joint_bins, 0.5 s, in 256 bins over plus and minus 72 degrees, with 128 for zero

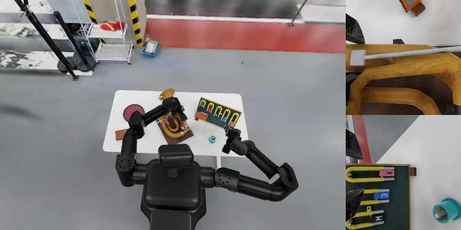R joints -102 -103 117 -138 67 -12 61, 406 -414 207, 63 -27 -73, 39 92 0, 55. L joints -72 10 -84 -59 -32 -8 -69, 579 -13 81, 24 -6 -97, -48 86 -17, 49. Camera -147 -10 1415, 47 3 -88, 5 -100 -1

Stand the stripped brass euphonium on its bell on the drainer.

128 128 128 128 128 128 128 145 124 132 131 118 131 131 120 65
